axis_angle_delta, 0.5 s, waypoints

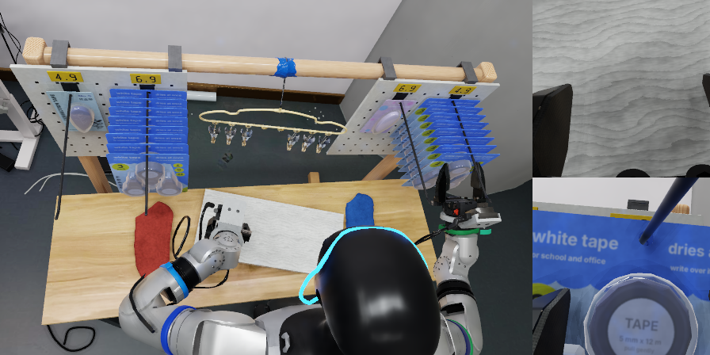R 308 -334 332, 84 8 54, 4 -100 9, 64. L 272 103 66, 63 -14 -77, -21 -98 0, 63. Camera -5 194 939, 41 -19 -89, -4 -98 19

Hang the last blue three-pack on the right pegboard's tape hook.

right position: -2.5 0.1 -0.5; rotation: -0.61 -0.78 -0.13 0.2; gripper: 7.9
left position: 0.0 0.0 0.0; rotation: 0.48 0.78 0.40 0.1; gripper: 6.4
